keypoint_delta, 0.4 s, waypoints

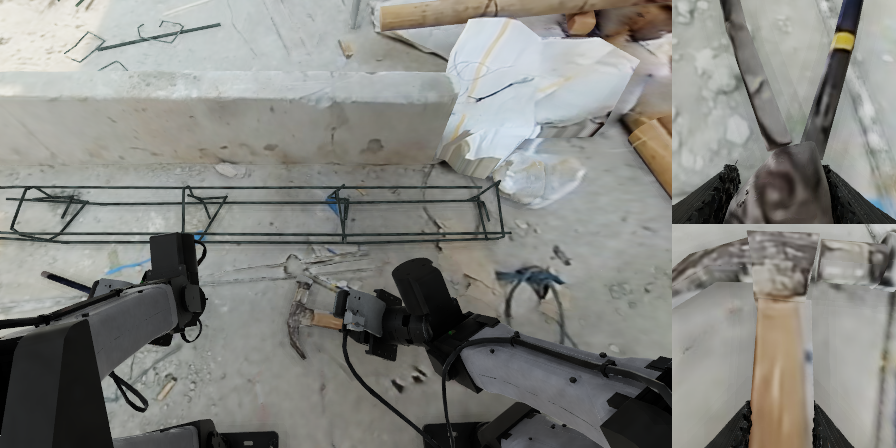R 34 625 127, -70 69 16, 18 -4 98, 26. L -332 627 137, -69 72 4, 6 0 100, 42. Camera 641, 2 89 46, 100 -2 0

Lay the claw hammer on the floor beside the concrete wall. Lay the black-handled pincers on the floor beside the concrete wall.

R503506491502496516492501465 L501508490495498450501498534
